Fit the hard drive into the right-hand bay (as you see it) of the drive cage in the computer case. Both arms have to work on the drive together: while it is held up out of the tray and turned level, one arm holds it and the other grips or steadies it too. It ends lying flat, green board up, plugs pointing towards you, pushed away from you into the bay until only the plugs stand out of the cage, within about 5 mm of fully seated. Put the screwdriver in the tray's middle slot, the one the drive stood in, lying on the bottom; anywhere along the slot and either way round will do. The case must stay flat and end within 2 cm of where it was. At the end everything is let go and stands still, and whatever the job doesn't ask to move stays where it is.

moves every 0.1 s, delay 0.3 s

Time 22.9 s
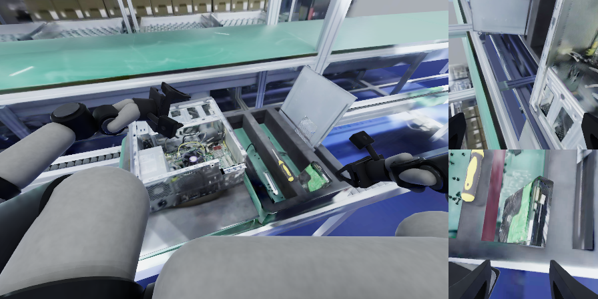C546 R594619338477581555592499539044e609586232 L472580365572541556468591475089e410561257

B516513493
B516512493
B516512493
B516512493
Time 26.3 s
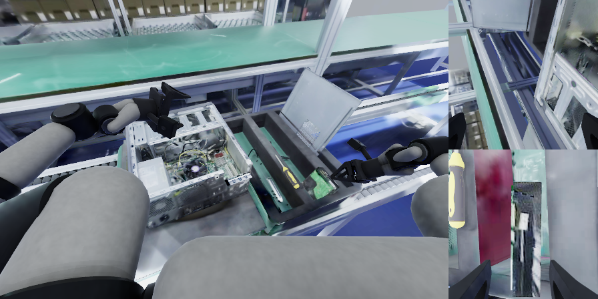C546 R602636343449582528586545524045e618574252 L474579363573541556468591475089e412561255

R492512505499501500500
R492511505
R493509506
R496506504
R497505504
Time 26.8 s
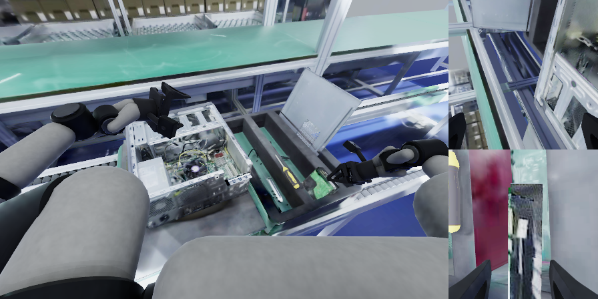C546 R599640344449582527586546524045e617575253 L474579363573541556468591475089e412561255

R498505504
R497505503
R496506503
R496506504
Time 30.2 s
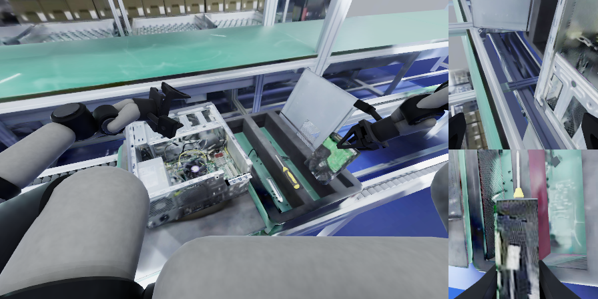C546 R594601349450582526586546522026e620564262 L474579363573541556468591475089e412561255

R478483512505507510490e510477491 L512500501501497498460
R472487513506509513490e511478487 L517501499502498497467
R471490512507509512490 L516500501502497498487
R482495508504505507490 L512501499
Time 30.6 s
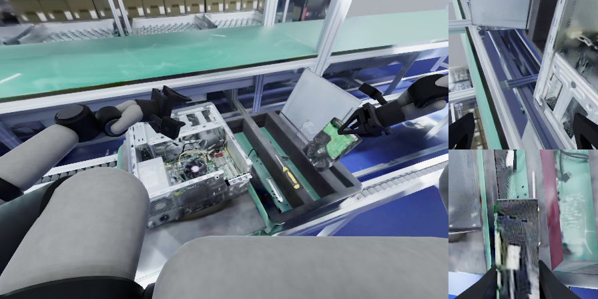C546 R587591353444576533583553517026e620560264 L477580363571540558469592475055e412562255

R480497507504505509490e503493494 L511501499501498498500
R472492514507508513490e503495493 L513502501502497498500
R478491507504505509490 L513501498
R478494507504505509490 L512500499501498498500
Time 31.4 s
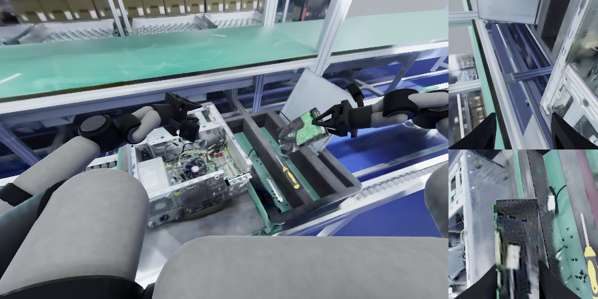C546 R571589361436556553570570510026e622559258 L485581364568536564473593477041e414569254

R480487511507506509490 L512498500502498498500
R472489515508508512490e491517504 L514499501502497498500
R475491508505505510490e495506504 L513498498501499497500
R476488508506504509490 L511496500502498498500
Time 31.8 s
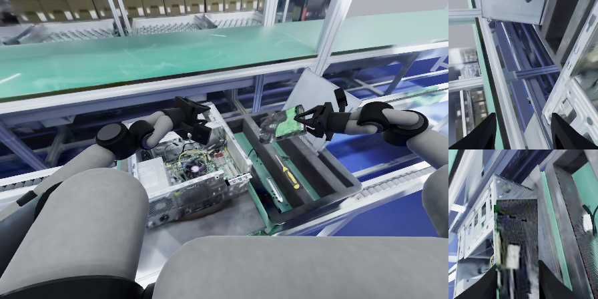C546 R559589365434540564558581509026e621565258 L490583364566533568476594477041e417574254

R475481518510509512490 L513499502502496498500
R476486510507505510490 L513498499
R473489507506504511490e488513506 L511497500502498498500
R474486515509509512490e483516509 L513498502502497499500
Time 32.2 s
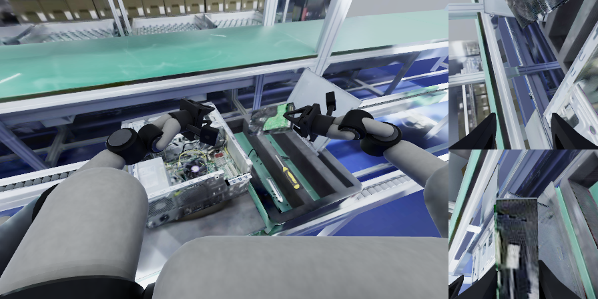C546 R550589370438527573548587509026e617571259 L494584365564530571479595478041e419577254

R478486510507505510490 L512498500
R480485509507504510490 L510496500502499498500
R483484513508507510490 L509498501502498499500
R476486510507506511490e482512510 L512498500502498498500
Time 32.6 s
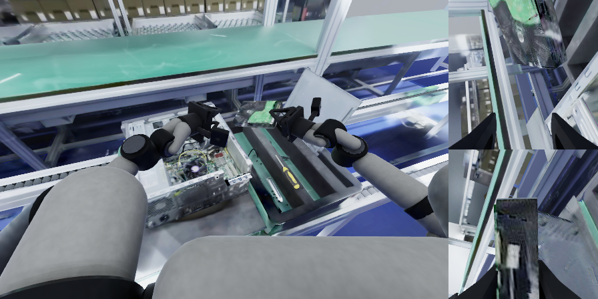C546 R537589373441512580534593511026e610581262 L500585364563528573483596479041e422582254

R484488504505502507490e493500509 L507496500
R493486507505503504490 L505496500
R494482510507504505490 L505497500501499499500
R487485506506503506490 L507497500
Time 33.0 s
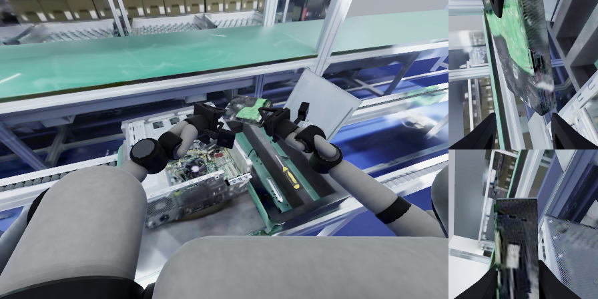C546 R531589376446503584525596513026e604586263 L503585365561526575483597480041e424584255

R488488504505502505490 L506497500501499499500
R493488505504502504490e496498507 L505496500
R495488505504502504490e498495508 L504497500501499499500e499497503
R493487504505501504490 L504497500e499496503
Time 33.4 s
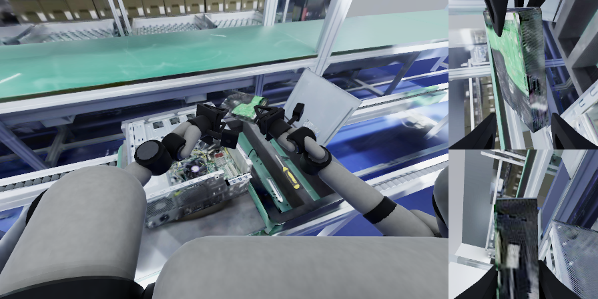C546 R528587378450497587521597515026e600589265 L504585365560525576484597481041e426586255

R495487505505502504490 L504496500
R495487504504502503490 L502497501
R496487502504501502490 L502497500
R500488502503500501490e502495504 L501497500
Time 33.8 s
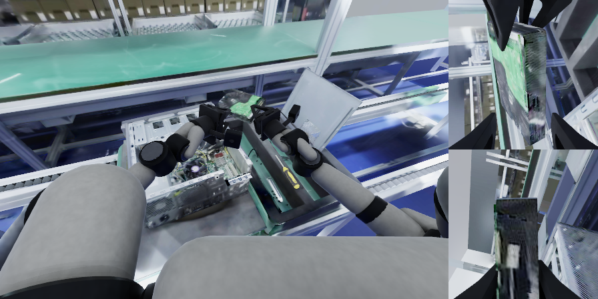C546 R526588379453494588517597516026e598589267 L506585365560524577485597481041e426586256

R501490502503500500490e503494503 L500498500
R501489501503500500490
R501489501503500501490 L500498500
R500491501 L500497500
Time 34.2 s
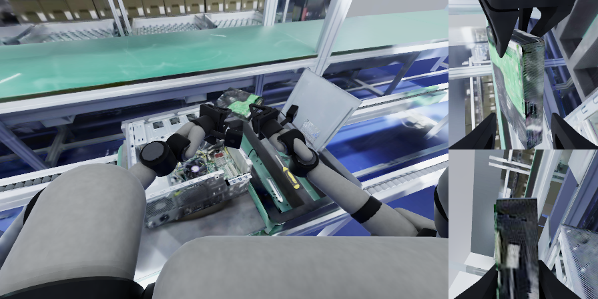C546 R524587379454492589516597517026e597590267 L506585365560524577485597481041e426586256

R500492501 L500498500
R501495501 L501498500
R501497500
hold
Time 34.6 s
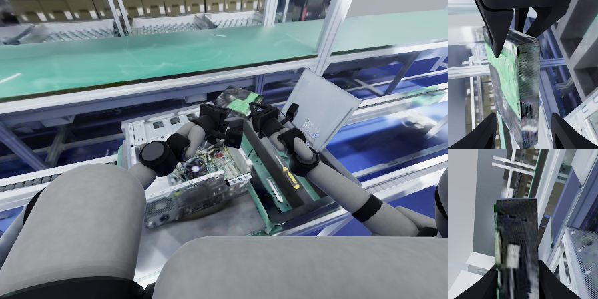C546 R524585380454490588516597519026e597589268 L506585365559524577485597481041e426586256

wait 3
L504500505500500499500
L507502511500501497500
L509503515500501497500
L509503514
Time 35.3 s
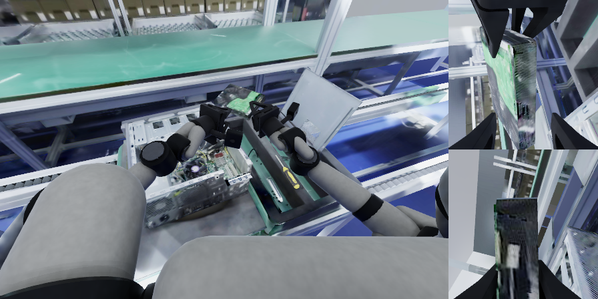C546 R525585380454490588516597519026e597589268 L507585365560524577485597481041e427586257

L510500511501502498500
L505500509
L505501507
L506501505e502496508
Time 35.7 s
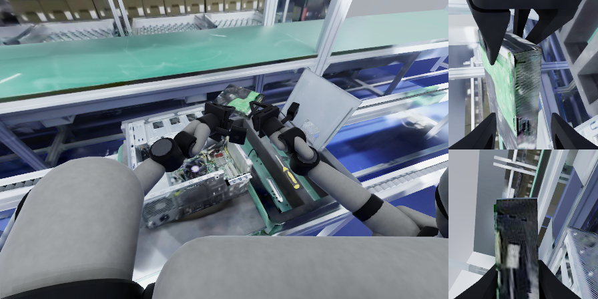C546 R525585380454490588516597519026e597589268 L510586370561522576489598482041e430588261

L506502505e502496508
L503501507
L502502508
L503501506
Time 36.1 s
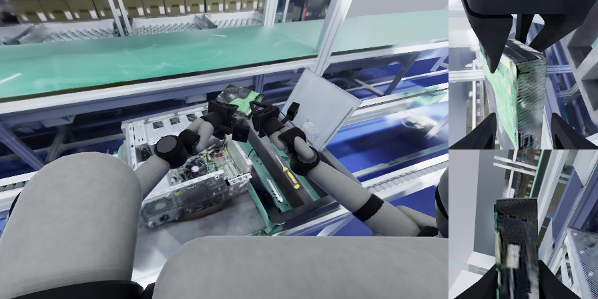C546 R525585380454490588516597519026e597589268 L513587373562520576489598482041e432588264

L502501503
hold
hold
hold
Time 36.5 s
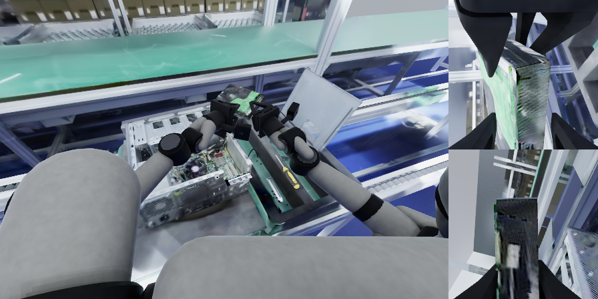C546 R525585380454490588516597519026e597589268 L514587375562520576489598482041e433588266

L501503501499501500500
L501504501498502500500
L501502500499501500460
L501500500499500500460
L501500500499500500471
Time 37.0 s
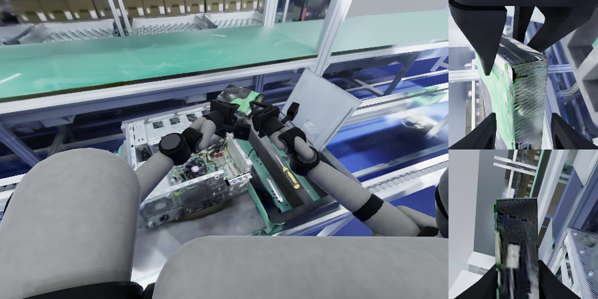C546 R525585380454490588516597519026e597589268 L513588376562521576489598482041e434588266

L501500499499501500471
L501500499500501500471
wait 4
R500499500498500503490 L500499500497500503490
R500499500495500505490 L500498499494500506490
R499499500493500507490 L500495499493500507490
R498498500493500507490 L499494499493500507490
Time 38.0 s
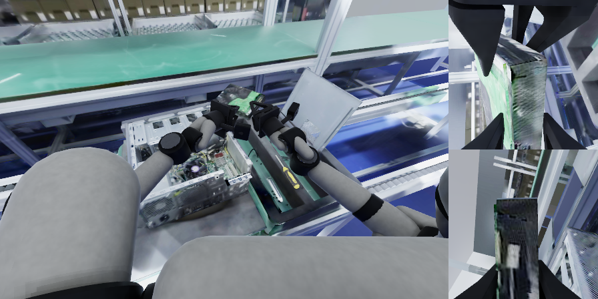C546 R525585380454490588515597519026e597589268 L514588376562522575488598481029e433587267

R498499500493500508490e501496503 L499495499493500507490
R498499499493500508490e502495503 L500495499493500507490
R499497499494500507490 L500495499493500506490
R498497499494500507490 L500494499493500506490
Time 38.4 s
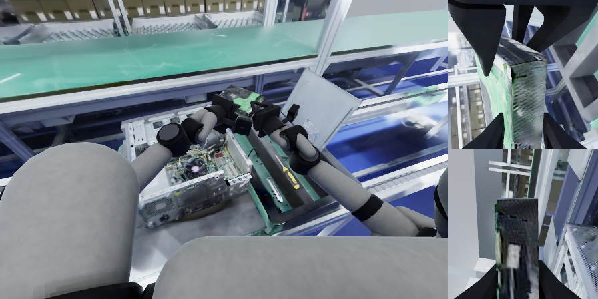C546 R525585380455494589506599510026e597590268 L514587376560534572479594472029e432584269

R498497500497500504490 L500495499496500504490e495488507
R498497500 L500497499e496492503
R498498499500500500535 L500498499
R498499499500499500535
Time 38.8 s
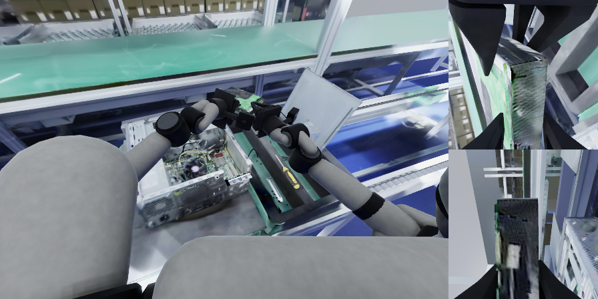C546 R525585380456498590497600501026e597589268 L514586376557546568471589465029e431581272

R498500499500499500531
R500505500498500500511 L501497499
R500505500 L501494500
R500504499 L501495500
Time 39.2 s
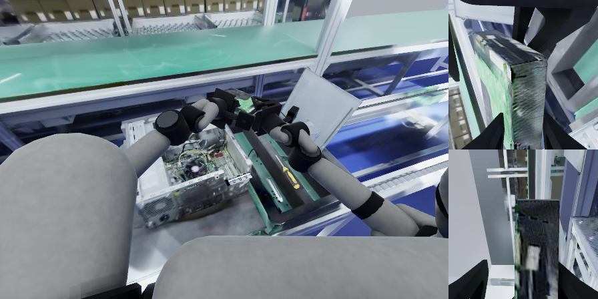C546 R525584380456496590495600502054e597589268 L513587375556548567469588463029e430579273

R500504499 L501495500
R500503499 L501495500
R500502500 L501496500
L501497500
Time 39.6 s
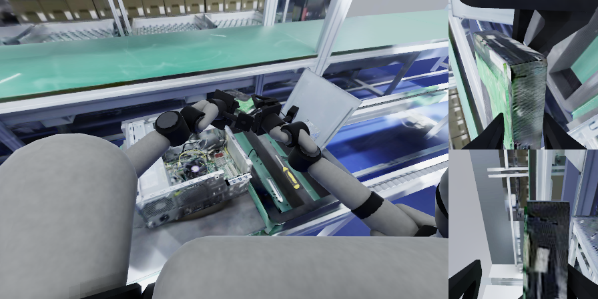C546 R525583380456496590495600502059e597589268 L513588375556549567469587462029e430579273

R504502490 L500497501
R509502481 L500497501
R513505476 L500497501
R516506477 L500498501
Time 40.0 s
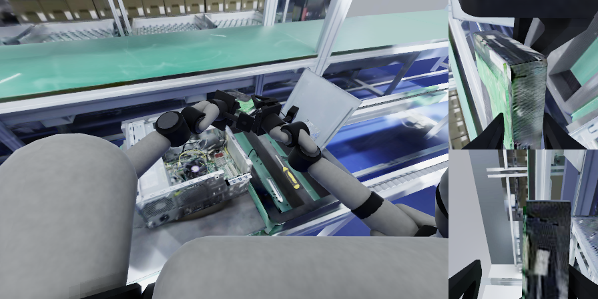C546 R525584380456496590495600502059e597589268 L514588375556549567469587462029e430579273

R510503484502498496500e519486489 L493499496500502499490
R506500493503496492500e518481499 L487500491499505499490
R503495496506493487500 L477502485499508499490e477479486
R502494495507491485500 L470506482498509499490e473473483
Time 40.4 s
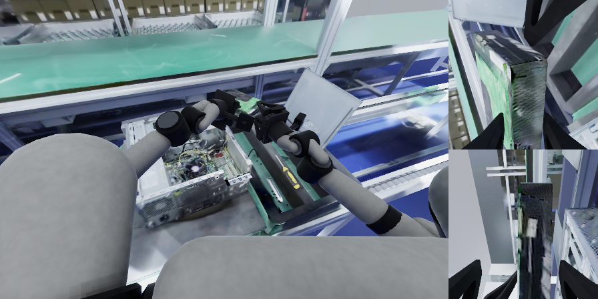C546 R529585371455497589496600501059e602588261 L514587374557548567470588463029e429578272

R504493495508490483500 L466508481498509500490
R505492496508490483500 L466508481498510500490
R505492496508491483500 L467509480497510499490
R504492495508491483500e516464506 L465510481497509499490
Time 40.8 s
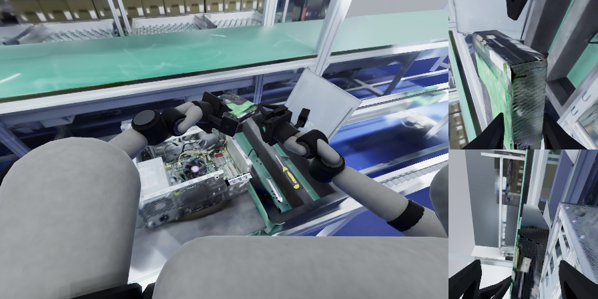C546 R529584369446499584512599508059e609581261 L505587368566547559467588465029e421571267

R503494496508490483500e514464507 L469510482497509499490
R503495497508489483500 L473509483497508499490
R502499500508490483500 L480509487497506499490
R499501501508491484500 L485509490497505499490
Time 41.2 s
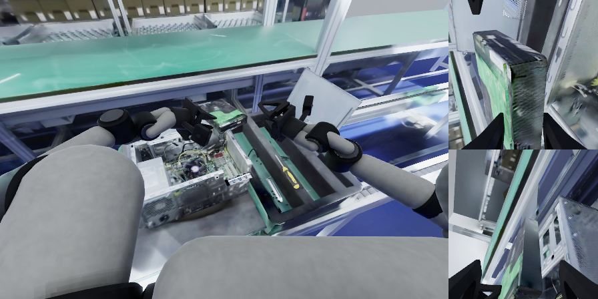C546 R530581366436504576532592522059e615570263 L493589360575548547463588469029e414562262

R497502503508491484500 L491510490496504498490
R495503504507490484500 L494510491496503497490
R495502505507489484500 L496511491496503497490
R494500505508489485500 L497512490496504497490
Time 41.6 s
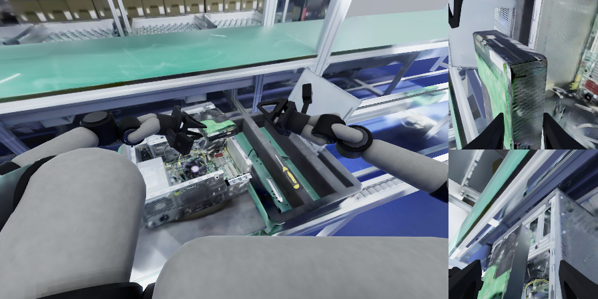C546 R530581366428513568549579537059e617562266 L487592354579549537461587470029e413558261

R494502504508490485500 L496512491496504497490
R493503503507490485500 L496512492496503498490
R493502503507490485500 L497512494497502499490
R494501504507490485500 L497513495497502499490
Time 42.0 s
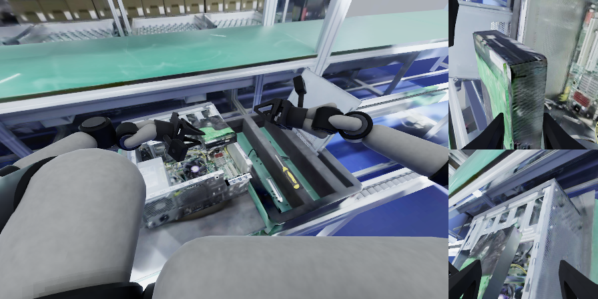C546 R529583368423524560560562551059e616558271 L486596350583548530461587469029e413559260

R493502503507489484500 L498515497497501499490
R493502502507490484500 L498516499
R493501502507490485500 L498514500
R493502502507489485500 L499514499
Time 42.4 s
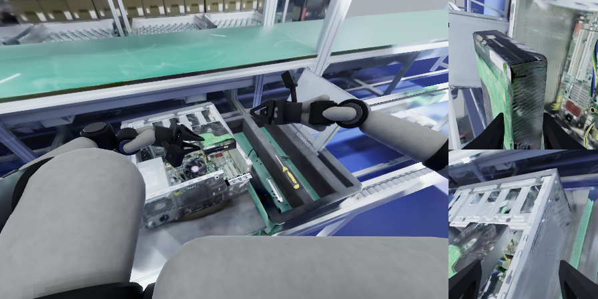C546 R527585370423536552564542565059e614556275 L486600348585547526462587468029e414562261

R496501501504493491500 L499510499
R495500501503495492500 L499509499
R496503500504494490500 L499509499
R495502500504493490500 L499510499498500499490
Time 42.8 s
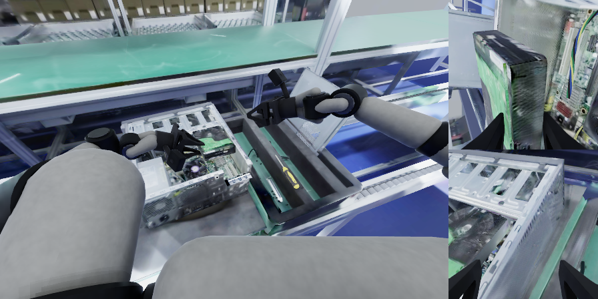C546 R525587371425548546561521576059e611552280 L485605348584548525461586467029e415565261

R496501501504493491500 L499510499
R497502502504494491500 L499510499
R496502500503494490500 L499508499
R497501500502495493500 L499507499
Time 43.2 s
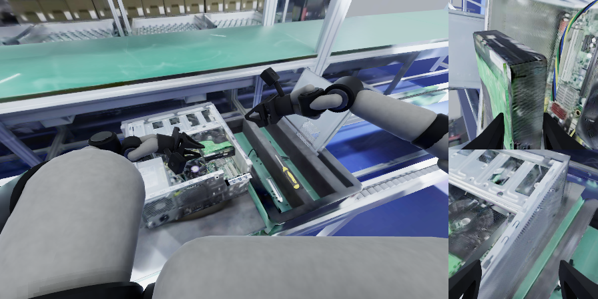C546 R523588371429555544557509582059e609550282 L485608348584548525461586466029e416567261

R498499500501497497500 L499504499
L499502499
L500502498
L500502498
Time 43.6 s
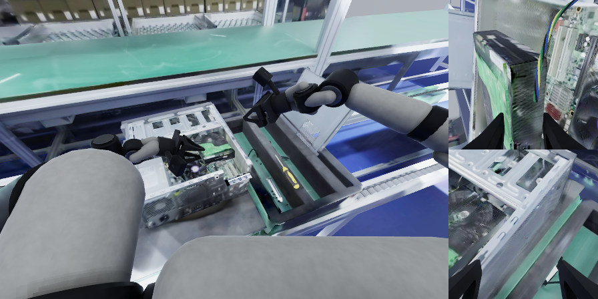C546 R522588372432560542552499586059e608548285 L485611349584548525461586466029e417569262

L499502498
hold
hold
hold
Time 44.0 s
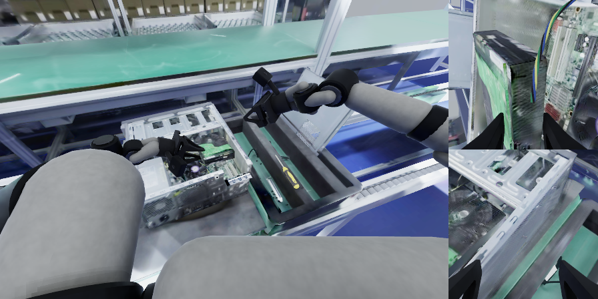C546 R522588372432561541552500586059e608548285 L485611348584548525461586466029e417569262

hold
L502499503499500499490
L503499505500499498490
L503498508
L502499506
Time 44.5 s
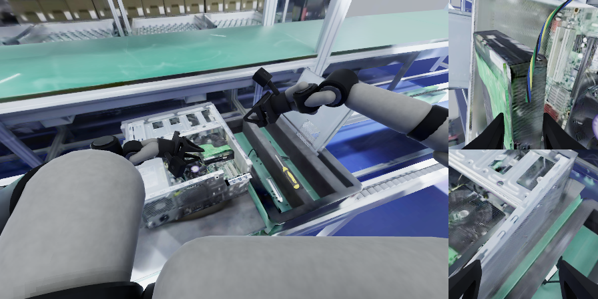C546 R522589372432561541551500586059e608548285 L485611348585547524462586465029e418570262

L502499507
L502500507501500500490
L503500507
L502500505
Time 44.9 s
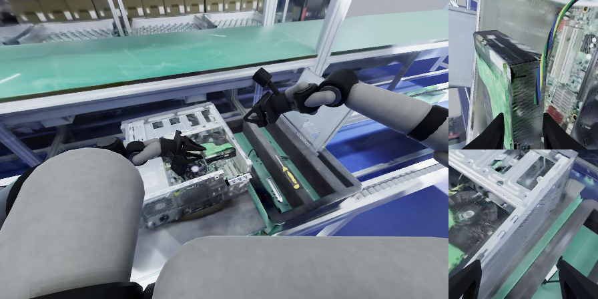C546 R522589372432561541551500586059e608548285 L486612350586545525465587465029e419572263

L501499506
L500500508502500502490
L500501508
L500499505
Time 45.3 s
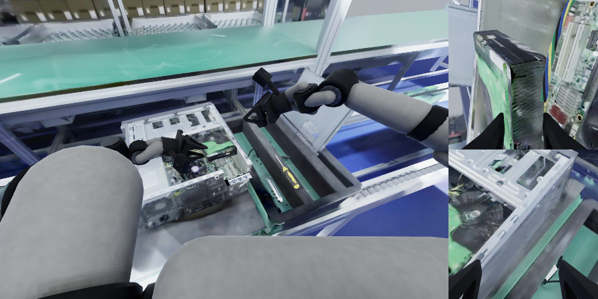C546 R522589372432561541551500586059e608548285 L487612352586544526466587465029e421573264

L498498506502500501490
L497500507503500502490
L496499510503500502490
L497497509
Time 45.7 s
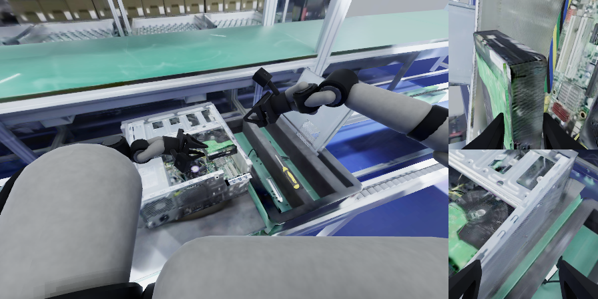C546 R522589372432561541551500586059e608548285 L488613354586544526466588466029e422575266

L498495509504500501490
L497497508505500502490
L495498509505499502490
L497498507503500501490
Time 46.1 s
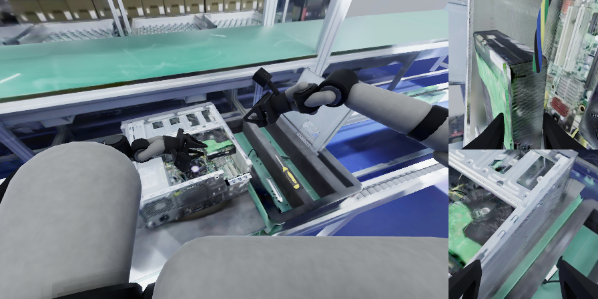C546 R522589372432561541551500586059e608548285 L487614356585545527464588468029e424576267

L498497504
L499497503
L500496502
L499497502
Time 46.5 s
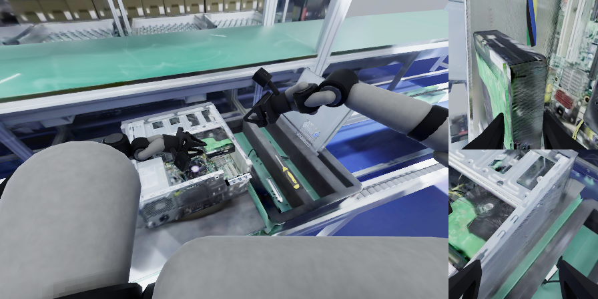C546 R522589372432561541551500586059e608548285 L486615358585545529463589472029e425577268

L499497502
L499497502
L499497501
L500498501
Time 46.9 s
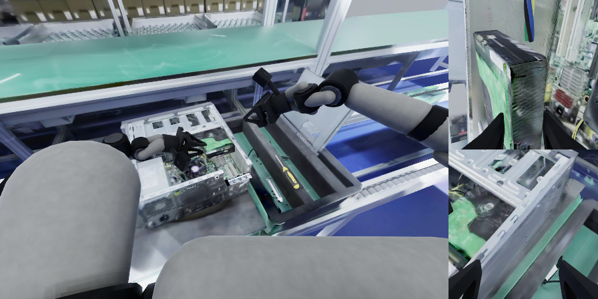C546 R522589372432561541551500586059e608548285 L486614359585545529463589472029e425577268

hold
L498499503502499501490
L497500506505499502490
L498499507505499502490
L501500505504500501490
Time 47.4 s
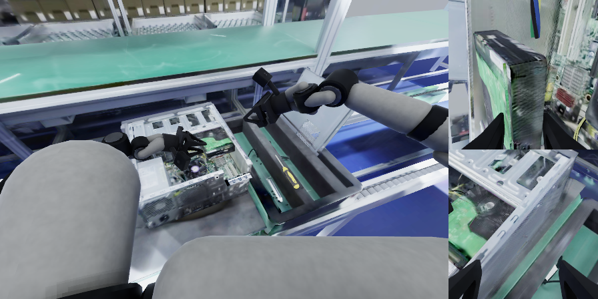C546 R522589372432561541551500586059e608548285 L485614359584545529462588473029e425577269

L500500505504500501490
L498499507503500500490
L498499506502500500490
L498498507
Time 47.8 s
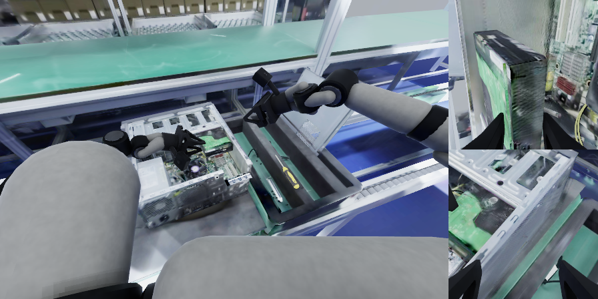C546 R522589372432561541551500586059e608548285 L485615362583546533459589478029e426579269

L498498507502500500490
L497499508
L497499508
L498498508501500500490
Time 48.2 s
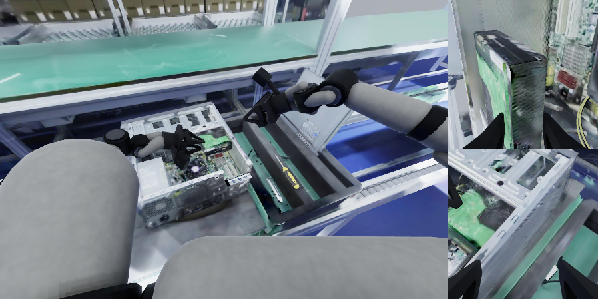C546 R522589372432561541551500586059e608548285 L483616364582546534458589481029e428579271

L498498508
L498498508
L497498508
L498498505
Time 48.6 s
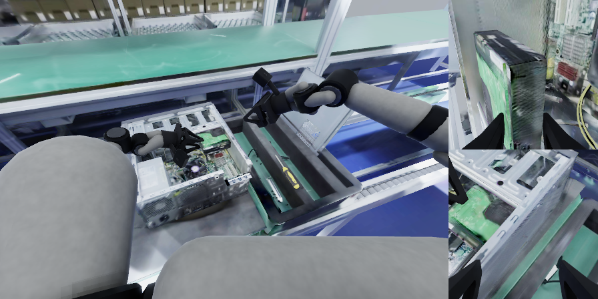C546 R522589372432561541551500586059e608548285 L482616367582546534458589482029e430580273

L499498502
L500498501
L500498502
L500498501
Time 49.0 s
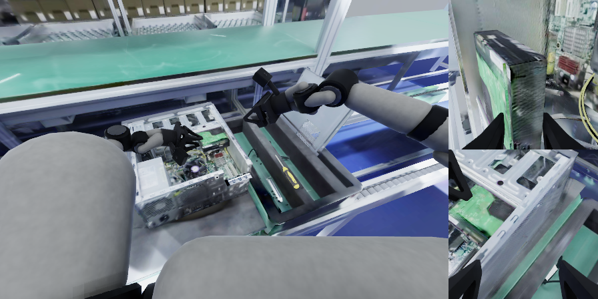C546 R522589372432561541551500586059e608548285 L482616368582546534458589482029e431579275

L499498501
L500498501
L500498501
L500498501
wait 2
L500500500503499501490
L500502500506499501490
L500504500507500501490
L501505499506500501490
L502503499503500500521
L502501499501500500522
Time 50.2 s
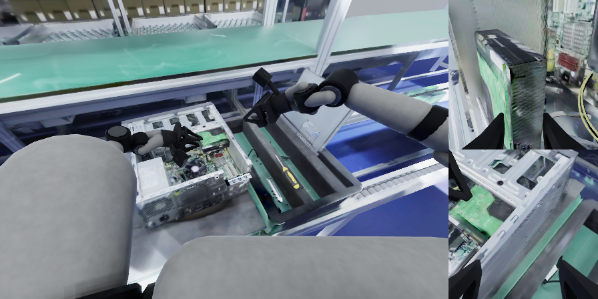C546 R522589372432561541551500586059e608548285 L481617369582544537457589488028e432581274

L502501499500500500519
L501503498
L500504498
L500504498
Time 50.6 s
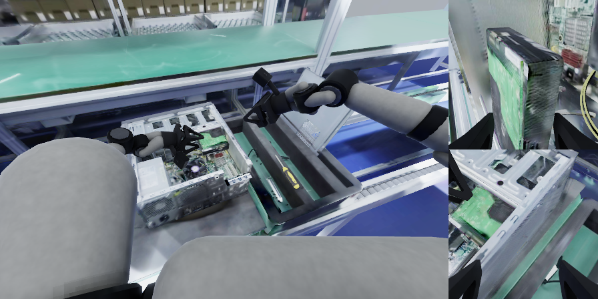C546 R522589372432561541551500586059e608548285 L482616369582542539458590491048e433583273

L500504498
L495499496
L491494494
L485479493
L480471491
